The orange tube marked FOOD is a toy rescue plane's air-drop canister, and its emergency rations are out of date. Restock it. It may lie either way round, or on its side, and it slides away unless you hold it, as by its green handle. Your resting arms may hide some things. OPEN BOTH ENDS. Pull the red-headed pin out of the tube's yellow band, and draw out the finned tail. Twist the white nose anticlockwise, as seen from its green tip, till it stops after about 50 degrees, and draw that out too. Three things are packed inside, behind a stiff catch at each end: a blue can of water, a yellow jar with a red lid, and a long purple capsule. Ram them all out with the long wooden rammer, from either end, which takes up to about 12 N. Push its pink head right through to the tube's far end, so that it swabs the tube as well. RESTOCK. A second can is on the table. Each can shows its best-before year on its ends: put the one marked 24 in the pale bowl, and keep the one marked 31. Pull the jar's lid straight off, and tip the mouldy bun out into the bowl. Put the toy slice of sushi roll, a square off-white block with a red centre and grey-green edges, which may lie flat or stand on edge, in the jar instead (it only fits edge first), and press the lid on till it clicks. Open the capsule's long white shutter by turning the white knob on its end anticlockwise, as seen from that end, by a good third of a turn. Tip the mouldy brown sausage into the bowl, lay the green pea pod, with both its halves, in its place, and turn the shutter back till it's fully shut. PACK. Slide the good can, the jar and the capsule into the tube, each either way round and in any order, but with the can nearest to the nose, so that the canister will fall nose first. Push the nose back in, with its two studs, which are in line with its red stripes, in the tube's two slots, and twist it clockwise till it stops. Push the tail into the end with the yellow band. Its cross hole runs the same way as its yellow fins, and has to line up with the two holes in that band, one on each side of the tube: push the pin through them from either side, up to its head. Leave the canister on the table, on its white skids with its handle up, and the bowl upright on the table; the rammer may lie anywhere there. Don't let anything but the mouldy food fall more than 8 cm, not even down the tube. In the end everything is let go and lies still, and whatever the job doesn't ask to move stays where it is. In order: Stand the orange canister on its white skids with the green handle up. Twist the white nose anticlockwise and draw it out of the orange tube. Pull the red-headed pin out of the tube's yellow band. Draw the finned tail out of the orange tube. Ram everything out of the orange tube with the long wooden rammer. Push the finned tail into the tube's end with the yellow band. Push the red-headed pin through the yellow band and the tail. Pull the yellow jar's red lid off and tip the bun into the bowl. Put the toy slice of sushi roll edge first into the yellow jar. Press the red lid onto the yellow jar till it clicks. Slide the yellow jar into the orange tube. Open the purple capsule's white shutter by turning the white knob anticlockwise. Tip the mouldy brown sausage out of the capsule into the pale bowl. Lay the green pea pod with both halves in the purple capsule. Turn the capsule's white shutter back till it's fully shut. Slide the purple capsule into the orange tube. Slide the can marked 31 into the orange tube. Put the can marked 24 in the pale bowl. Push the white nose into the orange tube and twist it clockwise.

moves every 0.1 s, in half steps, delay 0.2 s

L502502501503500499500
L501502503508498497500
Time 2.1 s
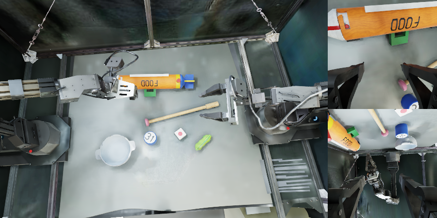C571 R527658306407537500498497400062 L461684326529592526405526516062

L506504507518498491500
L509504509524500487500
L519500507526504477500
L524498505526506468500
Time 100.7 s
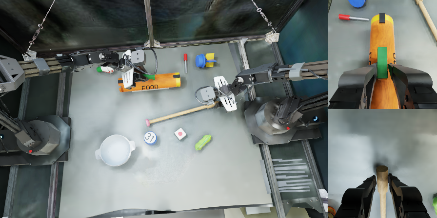C571 R551703323474596491527498404020 L480687349568573507490499600016

R522390534502506501490
R538382546503508499490
R557390557504510500490
R571402561504510500490
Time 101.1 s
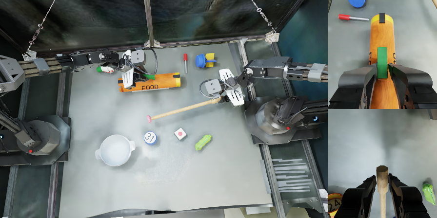C571 R556687326475596491526498403020 L480687349568573507490499600016

R572428560503508499490
R567448555503508499490
R555462548503506499490
R554476549503506499490
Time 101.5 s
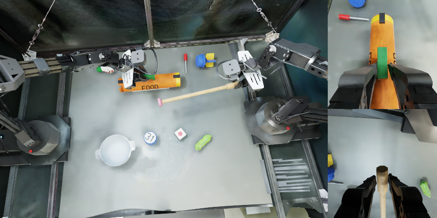C571 R569674335476597493522498402020 L480687349568573507490499600016

R557488553503506499490
R555494552503508499490
R553508551501508498490
R553518553503508499490
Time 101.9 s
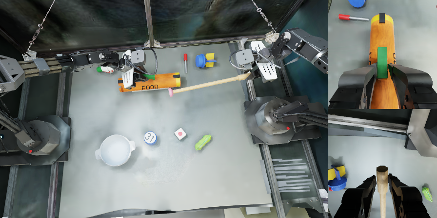C571 R579672343477597495519500402020 L480687349568573507490499600016

R555524557502508501490
R552538555502508501490
R545552550500508500490
R538556542501508498490
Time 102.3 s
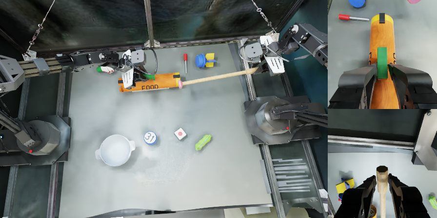C571 R589677351478597497515500401020 L480687349568573507490499600016

R527544528
R517540521
R509540518498504499490
R506538516
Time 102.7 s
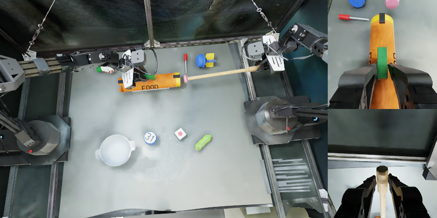C571 R594686357479598498513501401020 L480687349568573507490499600016

R505532513
R505526509
R506516507
R500514504500504500490
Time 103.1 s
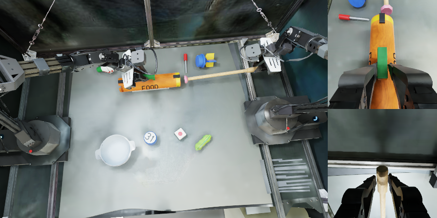C571 R595691359479598498512500401020 L480687349568573507490499600016

R496514505
R494516504
R492516503
R493512501
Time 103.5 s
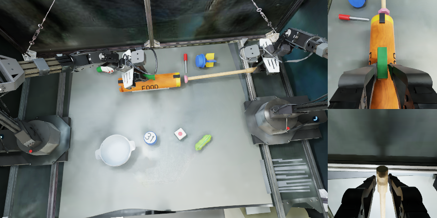C571 R595694360480598499511501401020 L480687349568573507490499600016

R493506501
R494504499
R496502500
R496502500
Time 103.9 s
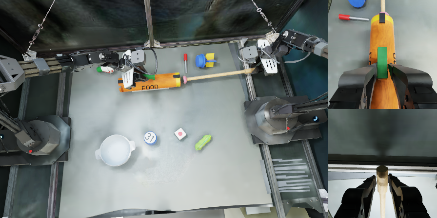C571 R594695360480598499511501401020 L480687349568573507490499600016

hold
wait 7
R496500500
R489500499
R476502500
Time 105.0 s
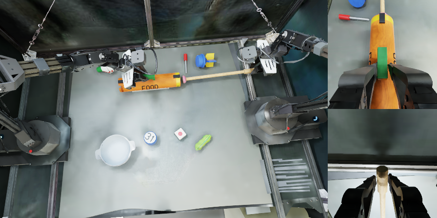C571 R593695360479598498510500401020 L480687349568573507490499600016

R466504497
R455504497502500501490
R451506497
R445506494501500503490
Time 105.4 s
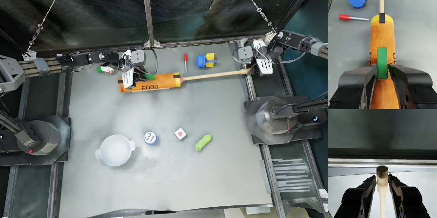C571 R588696360479598498509500400020 L480687349568573507490499600016

R441508495
R433508493500500504490
R421508494499500506490
R418506495501498507490
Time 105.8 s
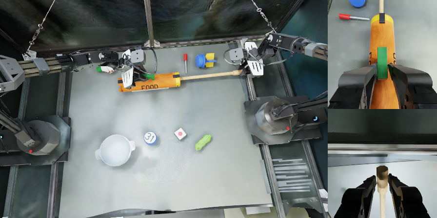C571 R579698358479598498509500400020 L480687349568573507490499599016

R419504500501498507490
R419502500503498508490
R418500501503498508490
R416498501504498506490
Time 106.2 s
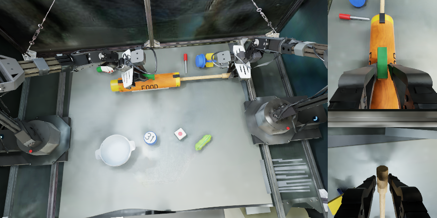C571 R566701356477597497508499400020 L480687349568573507490499599016

R416496501504498506490
R416492501504498506490
R415490502505498504490
R413488502505498504490
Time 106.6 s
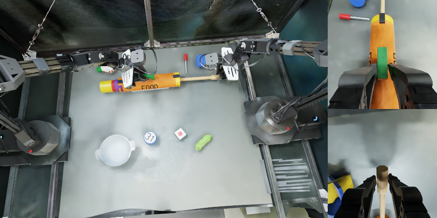C571 R555702355475597496508498400020 L480687349568573507490499599016

R413486502505496504490
R413486502505496504490
R413486502505496504490
R411484501505498504490
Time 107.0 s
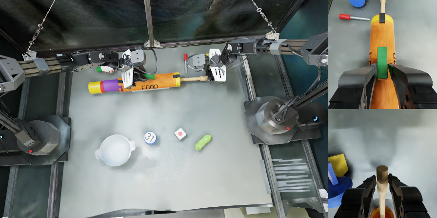C571 R543702354476597496508498400020 L480687349568573508490499599016

R416484501505498504490
R439484503505496504490
R442484502506496507490
R446482503506498507490
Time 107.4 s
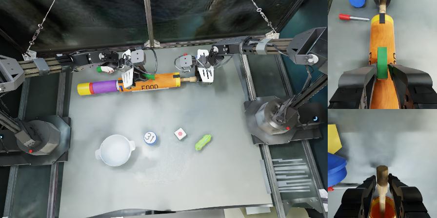C571 R531702353476597496508498400020 L480687349568573507490499599016

R444482503504498506490
R450482503504496506490
R455482501504498506490
R462482502506498505490
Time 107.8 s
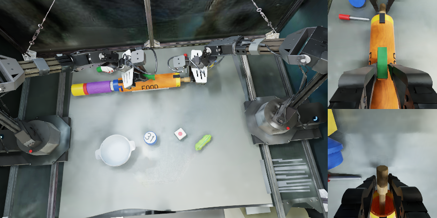C571 R525702353476597496508498400020 L480687349568573507490499600016

R465484504505498504490 L497500503
R470484508505498504490 L495500506
R471484506505498504490 L495500506
R472484507504500506490 L495500506
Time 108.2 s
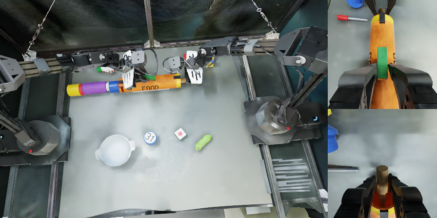C571 R521702352476597496509498400020 L480687348568573507491499600016

R475484506504498506490 L495500506
R479484508504498506490 L495500506
R483484508505498504490 L496500505
R486482507505498504490 L496500505
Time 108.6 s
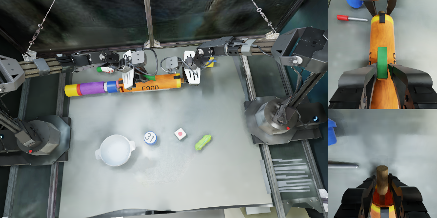C571 R520702352476597496509498400020 L480687348568573507491499600016

R486482507505500504490 L496500505
R485482508504500506490 L497502503
R485482508504498506490
R487482509504498506490
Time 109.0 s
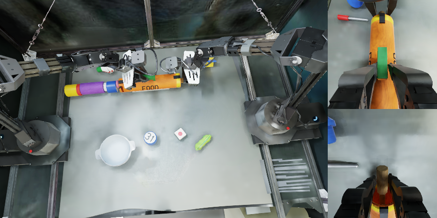C571 R519702351476597496509498400020 L480687348568573507491499600016

R487482509505498504490
R487482509505498504490
R487482509504498506490
R485482508504498506490
